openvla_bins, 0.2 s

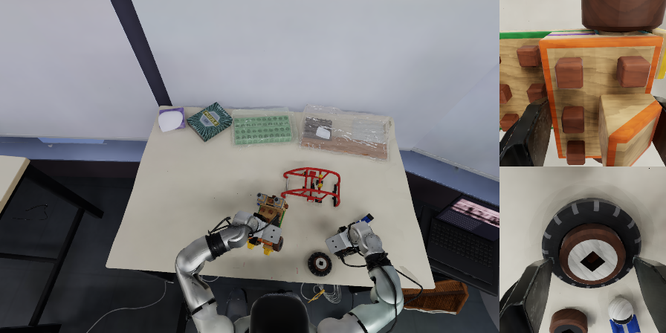R 345 282 956, -1 47 88, -33 -84 44, 61. L 42 227 895, 34 41 85, -34 89 -30, 63. Camera 1021, 0 -48 -88

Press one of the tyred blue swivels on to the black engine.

128 128 129 128 128 128 193 128 128 128 128 128 128 158
